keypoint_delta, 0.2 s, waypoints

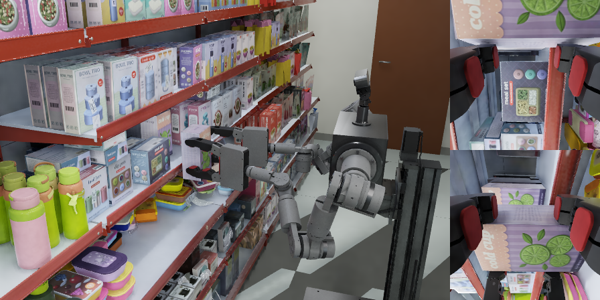R -85 700 2003, -98 2 22, 1 100 -1, 106. L -148 699 1849, -81 0 58, -3 100 -3, 106. Base. Camera 774, 0 34 94, 100 0 0

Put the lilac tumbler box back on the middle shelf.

R501488503500500500500500500 L501488503 B500500500
